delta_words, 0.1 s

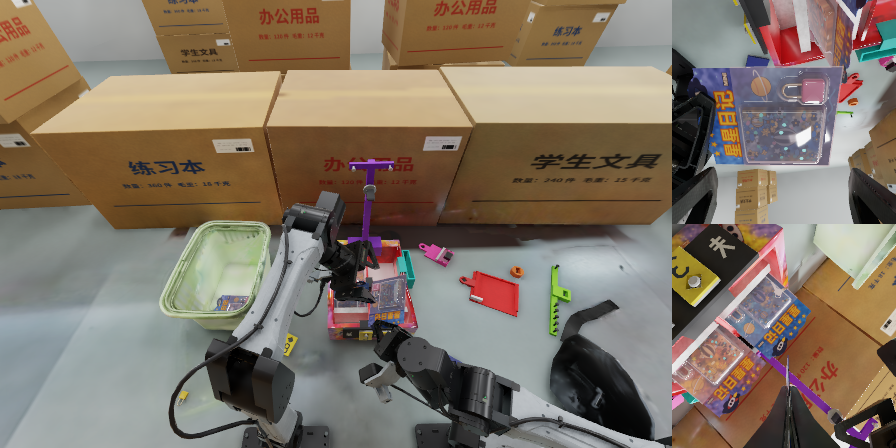R 84 618 263, -43 43 79, -66 -75 4, 2. L 67 546 330, 66 75 -6, 20 -10 97, 80. Camera 822, -2 73 68, 100 2 0

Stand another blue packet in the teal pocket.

R close 2 L left 2 away 1 tipaway 0 open 1
